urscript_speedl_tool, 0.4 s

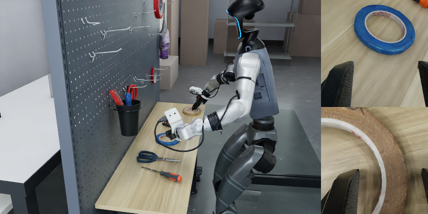R 195 652 1674, -52 83 22, 41 2 91, 41. L 47 540 1122, -22 41 88, 90 -25 35, 42. Camera 664, 0 36 93, 100 0 0

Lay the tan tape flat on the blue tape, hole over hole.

speedl(in_tool([0.001, 0.004, -0.002, -0.03, 0.01, 0.00]), a=5) # right
rq_move(255) # right
speedl(in_tool([0.000, 0.000, 0.000, 0.00, 0.00, 0.00]), a=5) # left
rq_move(123) # left
